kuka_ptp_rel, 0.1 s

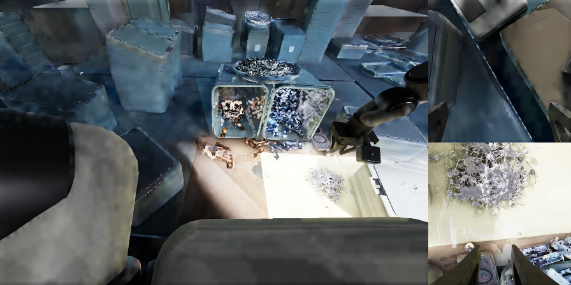R joints -63 78 -65 -98 -45 -61 -45, 399 -338 125, 2 1 -100, 21 98 1, 27. L joints -28 134 -46 -91 51 -89 -99, 194 480 302, -21 -31 -93, -82 58 0, 89. Torso joints 555. Base. Camera 64 61 531, 68 0 -73, -1 -100 -1

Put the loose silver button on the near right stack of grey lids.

R: PTP_REL {A1 0.60, A2 -1.94, A3 0.00, A4 0.00, A5 -0.67, A6 -0.31, A7 -0.84}
R: GRIP(28.5)
